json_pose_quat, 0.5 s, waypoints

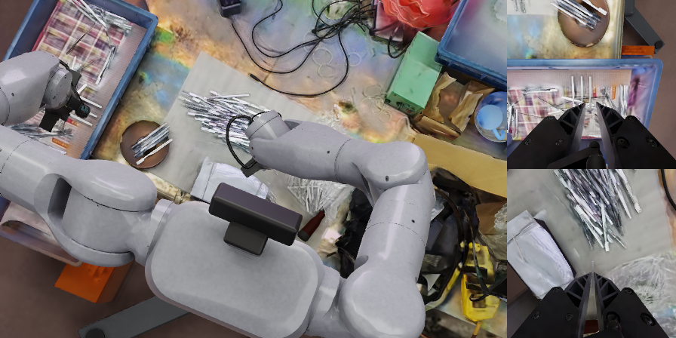R 254 44 76, -1 0 -100, 86 -51 -1, 3. L 184 512 127, 1 5 -100, -100 6 0, 16. Camera -4 -25 1641, 14 6 -99, 38 -92 0
{"right": {"position": [0.254, 0.044, 0.076], "rotation": [0.003, -0.869, -0.494, 0.002], "gripper": 0.003}, "left": {"position": [0.184, 0.512, 0.127], "rotation": [0.019, -0.685, 0.728, 0.016], "gripper": 0.016}}

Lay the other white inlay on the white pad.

{"right": {"position": [0.223, 0.095, 0.067], "rotation": [-0.001, -0.836, -0.548, 0.001], "gripper": 0.000}, "left": {"rotation": [0.020, -0.686, 0.727, 0.016], "gripper": 0.015}}
